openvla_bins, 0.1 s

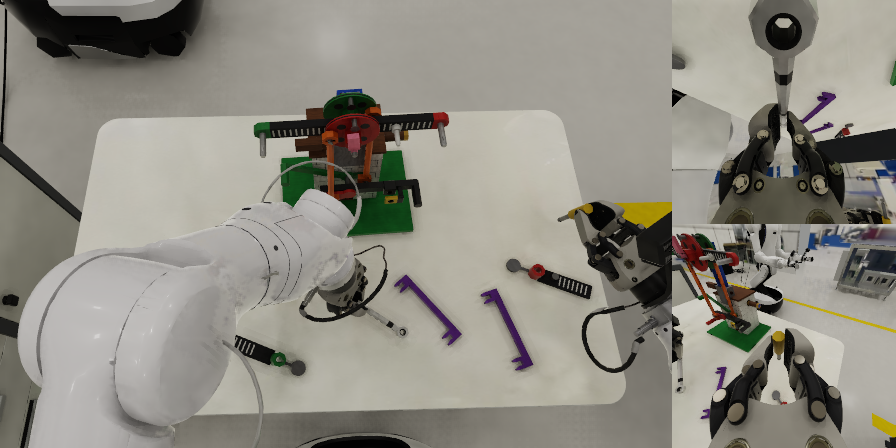R 351 -15 698, -54 -76 37, 84 -50 21, 13. L 33 129 835, 27 46 84, 49 -82 29, 9. Camera 897, 0 -39 -92

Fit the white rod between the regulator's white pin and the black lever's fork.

128 128 128 128 128 128 0 130 124 124 137 121 134 0
